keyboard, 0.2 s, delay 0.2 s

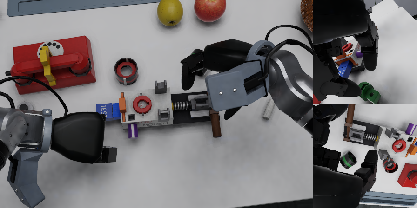R 87 637 238, -23 86 -46, -74 15 65, 77, tips -1 36 130, -3 125 125, -41 42 60. L -128 721 168, 1 98 22, -94 -6 32, 32, tips 5 -63 119, 1 -109 126, -40 -49 61. Camera 776, 0 94 34, 100 0 0

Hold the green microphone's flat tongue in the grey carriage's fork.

R> z6 L> a1 f4 e1 z6
